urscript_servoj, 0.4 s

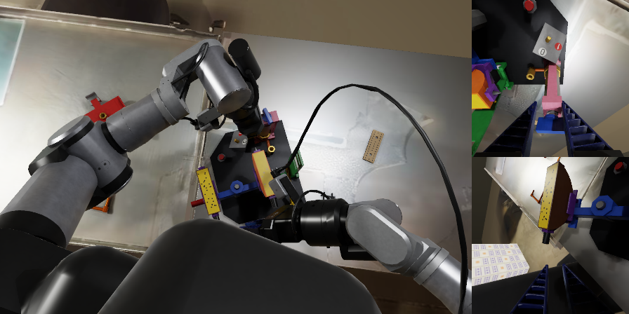R joints -42 -57 66 -109 74 -44 79, 189 -7 168, -22 77 -60, 58 -39 -72, 22. L joints -47 24 -30 -82 46 85 -75, 438 56 150, 12 -22 -97, 82 57 -3, 37. Camera 140 -1 973, 23 9 -97, 35 -94 0
servoj([-0.7246, -0.9960, 1.1595, -1.9100, 1.2993, -0.7683, 1.3758]) # right
rq_move(201) # right
servoj([-0.8215, 0.4245, -0.5202, -1.4319, 0.7999, 1.4881, -1.3109]) # left
rq_move(163) # left

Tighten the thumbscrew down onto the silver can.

rq_move(202) # right
servoj([-0.8301, 0.4580, -0.4912, -1.5215, 0.8244, 1.5549, -1.3424]) # left
rq_move(164) # left
